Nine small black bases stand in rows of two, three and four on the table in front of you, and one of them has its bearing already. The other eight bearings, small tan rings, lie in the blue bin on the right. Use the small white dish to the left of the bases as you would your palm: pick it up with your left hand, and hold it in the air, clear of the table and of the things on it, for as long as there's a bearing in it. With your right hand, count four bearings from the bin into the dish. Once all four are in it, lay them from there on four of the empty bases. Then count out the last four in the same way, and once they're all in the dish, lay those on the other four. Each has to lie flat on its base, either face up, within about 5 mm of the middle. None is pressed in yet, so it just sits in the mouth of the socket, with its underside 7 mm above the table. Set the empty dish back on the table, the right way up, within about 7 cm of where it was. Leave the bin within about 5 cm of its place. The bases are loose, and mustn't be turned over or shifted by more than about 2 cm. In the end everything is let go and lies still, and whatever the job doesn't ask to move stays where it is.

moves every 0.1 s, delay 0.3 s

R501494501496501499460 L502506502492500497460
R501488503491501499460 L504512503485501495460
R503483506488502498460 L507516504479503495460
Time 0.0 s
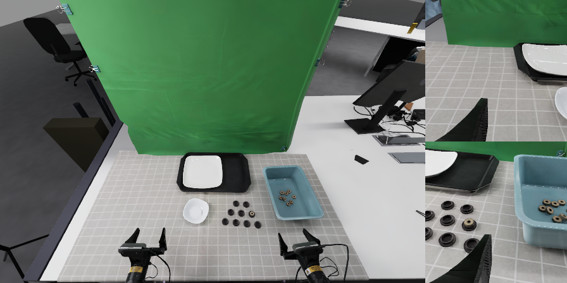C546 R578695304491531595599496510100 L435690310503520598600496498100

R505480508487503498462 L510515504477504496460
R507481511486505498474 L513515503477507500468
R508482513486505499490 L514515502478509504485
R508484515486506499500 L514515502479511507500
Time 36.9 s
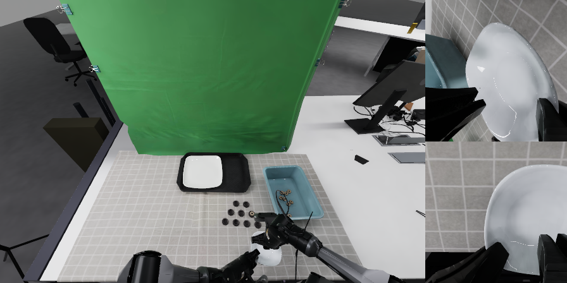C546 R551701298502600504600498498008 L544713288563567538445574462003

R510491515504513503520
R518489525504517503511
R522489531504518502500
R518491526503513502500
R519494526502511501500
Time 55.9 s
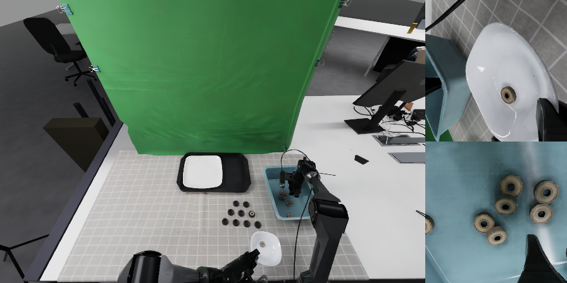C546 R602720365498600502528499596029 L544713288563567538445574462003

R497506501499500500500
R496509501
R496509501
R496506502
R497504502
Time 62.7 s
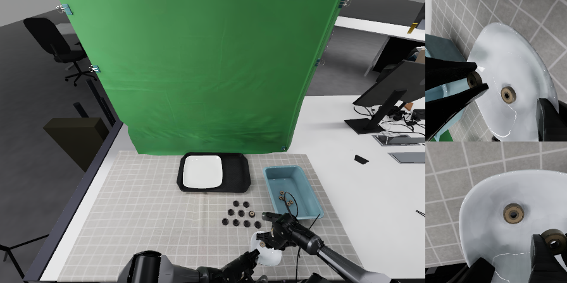C546 R556705297503600498597497477020 L544713288563567538445574462003

R500498500
R501501501
R500504501
R500506501
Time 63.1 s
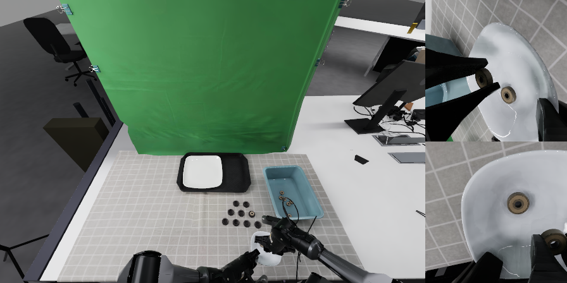C546 R555706295503600499596497472020 L544713288563567538445574462003

R500507500
R500506500
R500504501
R501502502
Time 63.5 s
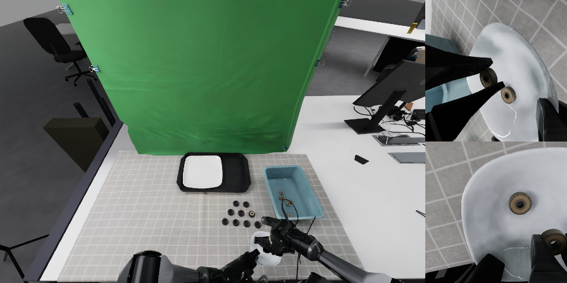C546 R555707294503600500596497472020 L544713288563567538445574462003

R502501502
R502501502
R502501502
R502500501
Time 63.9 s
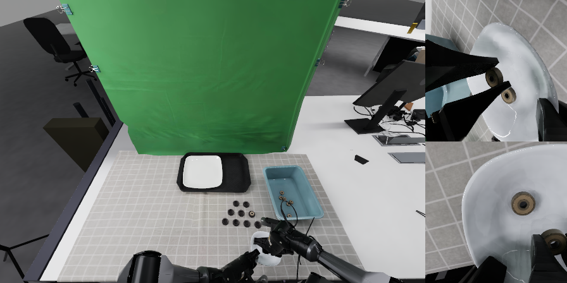C546 R554708294502600500596498472020 L544713288563567538445574462003

R502500501
hold
hold
hold
R498506498
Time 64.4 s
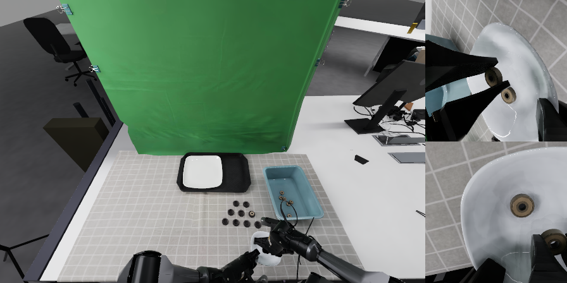C546 R554708295503600501596497472020 L544713288563567538445574462003

R495513496
R495516497
R497515499
R498511501
R499507501
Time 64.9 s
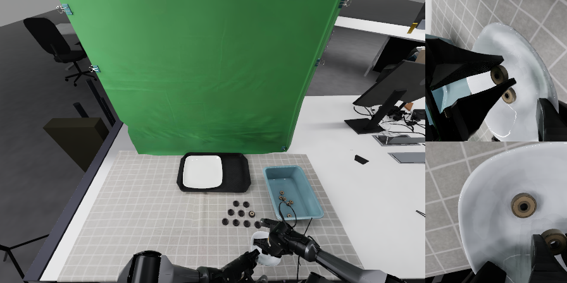C546 R554711294504600500596496472020 L544713288563567538445574462003

R499504500500500501514
R499502500500500501509
R499501500500500501505
hold
